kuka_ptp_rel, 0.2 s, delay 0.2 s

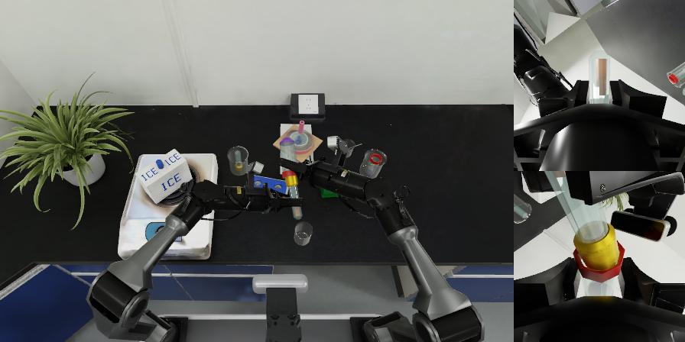R joints 17 77 -76 65 43 -13, 325 -51 391, 54 81 -24, -37 49 79, 38. L joints -31 88 -74 -82 55 35, 248 -64 345, 6 -98 -20, 54 20 -82, 22. Camera -117 17 998, 57 1 -82, 0 -100 -2

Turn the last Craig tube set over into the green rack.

R: PTP_REL {A1 -0.20, A2 -1.25, A3 3.11, A4 4.90, A5 0.03, A6 -8.46}
R: GRIP(0.0)
L: PTP_REL {A1 -0.03, A2 -0.09, A3 -0.05, A4 -0.02, A5 0.31, A6 0.02}
L: GRIP(0.0)
